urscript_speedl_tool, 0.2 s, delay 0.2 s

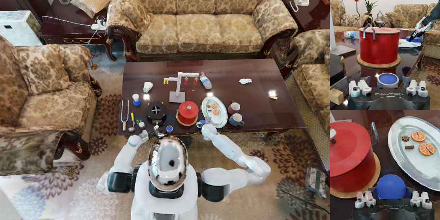R 325 1318 599, 9 83 56, 99 0 -16, 64. L 22 1349 567, 82 30 49, 53 -4 -85, 72. Camera 1405, 1 87 48, 100 -1 0

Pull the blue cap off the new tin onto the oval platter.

speedl(in_tool([0.092, 0.199, 0.149, -0.15, -0.01, 0.19]), a=5) # right
rq_move(197) # right
speedl(in_tool([0.008, -0.053, -0.039, 0.54, -0.65, -0.61]), a=5) # left
rq_move(154) # left
